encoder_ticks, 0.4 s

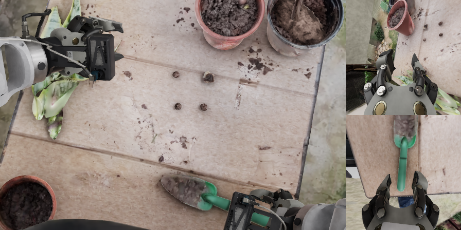R joints -82 -36 53 -114 -62 -44 44, 250 -151 32, 2 50 -87, 100 -3 0, 58. L joints 73 -48 -66 -98 99 -37 0, 475 169 158, 57 -64 -52, -78 -22 -59, 45. Camera 202 -6 1024, 19 5 -98, 25 -97 0
1114,1644,2656,755,1344,1544,2549,58,2874,1499,1299,933,3175,1629,2048,45

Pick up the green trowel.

1151,1651,2600,779,1329,1567,2514,58,2874,1499,1299,933,3175,1629,2048,45
